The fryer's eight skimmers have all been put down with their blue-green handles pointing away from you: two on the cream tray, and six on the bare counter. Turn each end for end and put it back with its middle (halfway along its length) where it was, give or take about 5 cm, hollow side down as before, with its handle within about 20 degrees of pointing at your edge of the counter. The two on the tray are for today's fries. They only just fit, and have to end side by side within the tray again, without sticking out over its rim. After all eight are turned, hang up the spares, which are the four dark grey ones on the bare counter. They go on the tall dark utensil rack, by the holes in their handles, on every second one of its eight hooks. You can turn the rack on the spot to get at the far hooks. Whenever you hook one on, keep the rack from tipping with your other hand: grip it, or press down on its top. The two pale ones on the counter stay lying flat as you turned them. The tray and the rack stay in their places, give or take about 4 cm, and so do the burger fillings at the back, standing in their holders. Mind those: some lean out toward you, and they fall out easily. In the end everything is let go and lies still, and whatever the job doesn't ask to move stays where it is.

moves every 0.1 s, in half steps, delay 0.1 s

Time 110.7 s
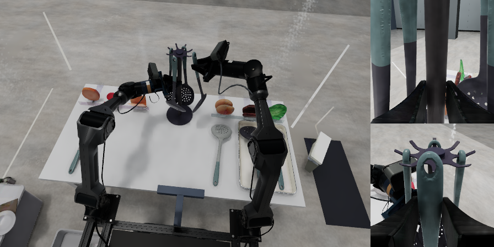C557 R514630400415528545546496589023 L501661409596500528528500404018

R501514510
R501514510
R501512508
R501506506
hold
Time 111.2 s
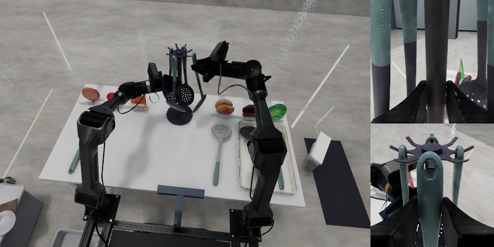C557 R514632401416528545546496588023 L501661409596500528528500404018

hold
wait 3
R498504500
R494508503
R490508505
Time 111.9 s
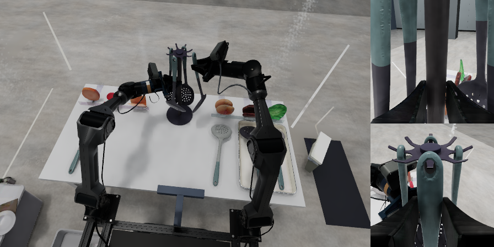C557 R514631401416528546547496588023 L501661409596500528528500404018

R489512507
R487514509
R485514509
R481514510
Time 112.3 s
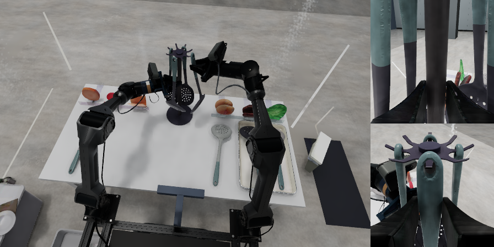C557 R512633402416528546547497588023 L501661409596500528528500404018

R481514512
R489508507
R494502505
hold
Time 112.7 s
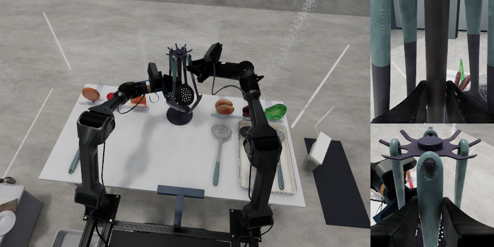C557 R510635403416529545547497588023 L501661409596500528528500404018

hold
hold
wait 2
R500502500500500500516
R500500500500500502516
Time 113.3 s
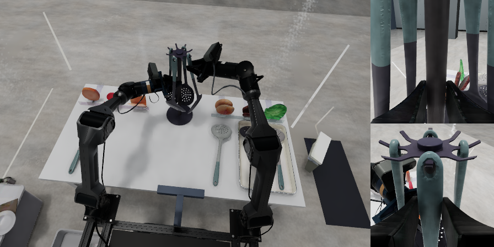C557 R510635404416529546547496588023 L501661409596500528528500404018

R500500500500500500513
hold
hold
hold
